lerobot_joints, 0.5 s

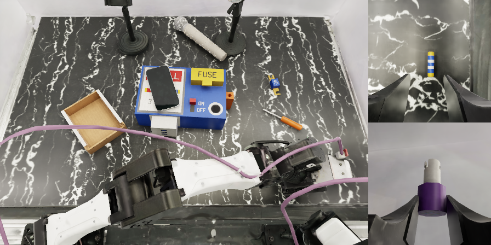R joints -53 64 33 51 -62 -69, 301 -479 339, 97 18 15, -14 -7 99, 36. L joints -74 144 115 -14 11 11, 149 -313 31, 1 -76 -65, -100 0 -2, 45. Camera -2 1 717, 42 0 -91, 0 -100 0
{"right_j1.pos": -52.9, "right_j2.pos": 63.9, "right_j3.pos": 32.8, "right_j4.pos": 51.2, "right_j5.pos": -61.7, "right_j6.pos": -69.2, "right_grip.pos": 40, "left_j1.pos": -74.1, "left_j2.pos": 143.6, "left_j3.pos": 115.2, "left_j4.pos": -13.5, "left_j5.pos": 11.5, "left_j6.pos": 11.3, "left_grip.pos": 50}

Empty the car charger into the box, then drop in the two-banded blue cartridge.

{"right_j1.pos": -52.9, "right_j2.pos": 63.9, "right_j3.pos": 32.8, "right_j4.pos": 51.2, "right_j5.pos": -61.7, "right_j6.pos": -69.2, "right_grip.pos": 0, "left_j1.pos": -74.5, "left_j2.pos": 145.6, "left_j3.pos": 115.6, "left_j4.pos": -11.5, "left_j5.pos": 11.4, "left_j6.pos": 10.2, "left_grip.pos": 49}
